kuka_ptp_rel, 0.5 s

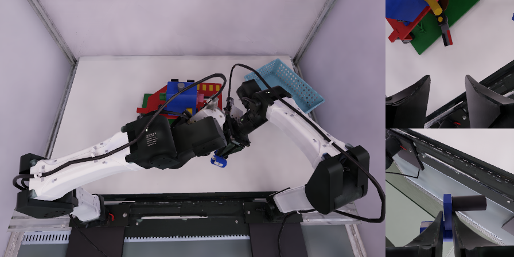R joints 20 86 69 -72 -42 22, 166 -113 183, -21 63 -75, -9 -77 -63, 9. L joints -75 96 110 -81 -35 -20, 163 13 291, 64 -17 -75, -62 -70 -37, 42. Camera -89 -10 837, 47 -2 -88, -2 -100 1

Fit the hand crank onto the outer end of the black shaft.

R: PTP_REL {A1 1.09, A2 0.46, A3 0.61, A4 -0.47, A5 -0.61, A6 1.63}
R: GRIP(0.0)
L: PTP_REL {A1 -6.65, A2 1.65, A3 -2.47, A4 2.42, A5 -5.41, A6 14.37}
